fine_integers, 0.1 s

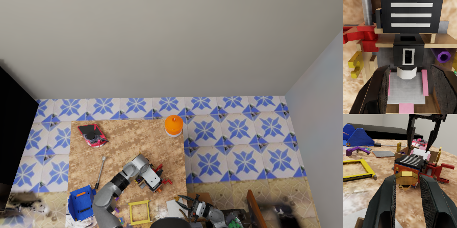R 188 -40 74, 42 90 8, 89 -43 14, 20. L 302 111 67, -1 0 -100, -69 72 1, 38. Camera 73 13 1146, 44 -3 -90, -3 -100 2
18752,-4007,7401,-14074,-10415,-16739,2046,30225,11150,6693,11676,-29059,-131,3764

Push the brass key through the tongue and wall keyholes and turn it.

18753,-4010,7399,-14075,-10415,-16739,0,30418,11241,6130,11695,-29056,-156,3862
